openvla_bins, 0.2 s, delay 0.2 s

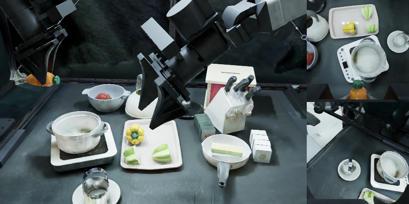R -8 26 596, -77 62 11, -38 -60 70, 58. L -259 -60 704, 45 81 39, -8 47 -88, 28. Camera 474, 0 -88 -47

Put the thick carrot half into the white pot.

128 128 128 128 128 128 204 128 128 128 128 128 128 0
